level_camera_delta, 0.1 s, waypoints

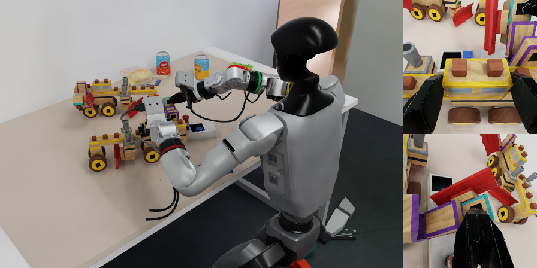R -97 612 1151, -87 45 19, -3 -45 89, 0. L -144 637 1046, -22 42 88, 97 -2 26, 63. Camera 754, 0 54 84, 100 1 0

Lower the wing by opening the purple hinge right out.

R497515518499501493500 L500500501501500500486
